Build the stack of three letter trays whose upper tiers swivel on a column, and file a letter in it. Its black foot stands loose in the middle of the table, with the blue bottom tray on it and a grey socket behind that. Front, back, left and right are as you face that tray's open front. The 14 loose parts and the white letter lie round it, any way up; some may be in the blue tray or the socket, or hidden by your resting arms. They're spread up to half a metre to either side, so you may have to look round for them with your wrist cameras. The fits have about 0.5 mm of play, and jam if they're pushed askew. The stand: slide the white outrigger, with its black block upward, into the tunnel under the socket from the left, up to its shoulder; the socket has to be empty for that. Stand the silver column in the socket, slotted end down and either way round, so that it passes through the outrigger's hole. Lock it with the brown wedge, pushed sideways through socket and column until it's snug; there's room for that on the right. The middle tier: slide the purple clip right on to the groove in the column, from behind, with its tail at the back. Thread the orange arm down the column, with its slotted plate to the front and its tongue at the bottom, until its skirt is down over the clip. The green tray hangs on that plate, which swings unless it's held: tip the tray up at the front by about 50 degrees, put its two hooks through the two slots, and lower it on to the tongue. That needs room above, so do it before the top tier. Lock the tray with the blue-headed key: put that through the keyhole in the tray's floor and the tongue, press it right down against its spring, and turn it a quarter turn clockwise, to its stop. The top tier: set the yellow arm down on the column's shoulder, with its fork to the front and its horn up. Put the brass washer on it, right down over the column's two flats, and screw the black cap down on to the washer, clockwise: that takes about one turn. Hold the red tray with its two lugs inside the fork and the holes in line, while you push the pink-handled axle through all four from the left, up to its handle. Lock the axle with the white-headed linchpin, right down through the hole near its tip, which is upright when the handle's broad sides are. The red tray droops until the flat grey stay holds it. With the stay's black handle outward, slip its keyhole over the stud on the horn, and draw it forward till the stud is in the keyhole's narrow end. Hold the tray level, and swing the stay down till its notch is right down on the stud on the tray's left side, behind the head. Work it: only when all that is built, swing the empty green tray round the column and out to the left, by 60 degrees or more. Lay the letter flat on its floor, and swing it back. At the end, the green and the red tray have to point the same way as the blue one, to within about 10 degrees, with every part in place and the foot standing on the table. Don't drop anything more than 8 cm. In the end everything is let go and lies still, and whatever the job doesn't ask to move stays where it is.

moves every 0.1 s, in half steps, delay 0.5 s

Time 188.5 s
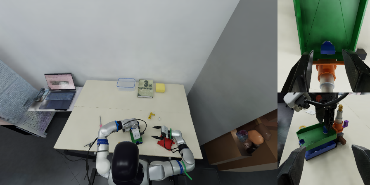C552 R523718324405526520521499598060e568690272 L489735332500600502404501471037e448675312

L496502504
L498502504
hold
hold
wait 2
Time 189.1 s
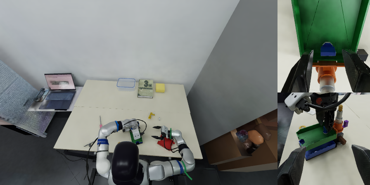C552 R523718324405526520521499598060e568690272 L489736332500600503404500471037e448676312

L500500500500502500462
L500500500500502500462
L500500498500500500477
L500500500500500500480
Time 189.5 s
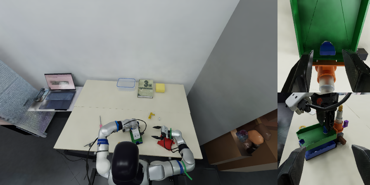C552 R523718324405526520521499598060e568690272 L489736332499600503404500471037e448676312

L500500498500500500480
L500500498498500500480
hold
hold
